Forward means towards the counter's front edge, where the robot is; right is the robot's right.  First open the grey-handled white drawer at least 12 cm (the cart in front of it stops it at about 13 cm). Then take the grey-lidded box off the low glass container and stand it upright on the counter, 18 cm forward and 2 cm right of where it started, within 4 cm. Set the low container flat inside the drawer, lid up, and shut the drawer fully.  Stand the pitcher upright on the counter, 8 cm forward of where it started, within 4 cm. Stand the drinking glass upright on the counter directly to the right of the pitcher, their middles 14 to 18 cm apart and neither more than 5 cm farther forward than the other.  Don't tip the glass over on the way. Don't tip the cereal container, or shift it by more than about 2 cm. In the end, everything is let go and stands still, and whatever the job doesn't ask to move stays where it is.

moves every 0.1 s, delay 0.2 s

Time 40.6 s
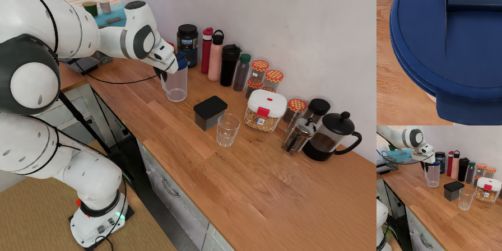C548 R470632440515597521583500444018e422543317

R500491500
R500482500
R500483500
R499492500
hold
R500500502
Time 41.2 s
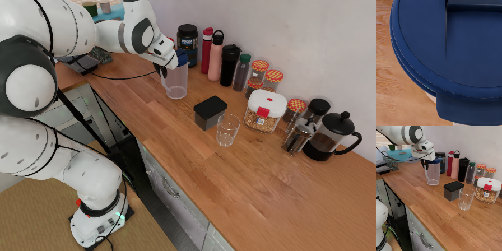C548 R470628440515597521583499444018e421543315

R500498502
hold
hold
hold
hold
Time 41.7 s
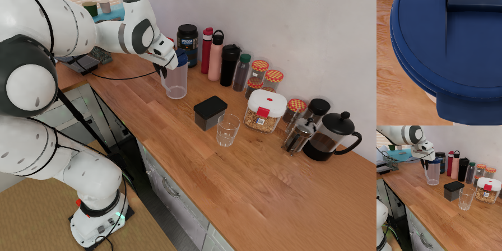C548 R470628440515597521583500444018e421543315

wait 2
R487500490
R474500481
R463499473
R464499472
R474505479
R483510486
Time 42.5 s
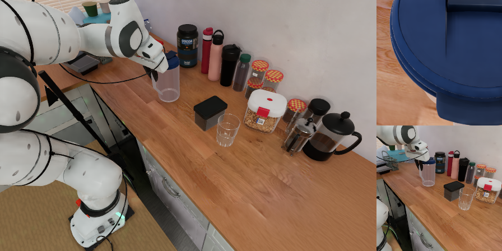C548 R459628433515597521583500444018e417544307

R493513494
R497512498
R500506500
hold
R500501500500500500533
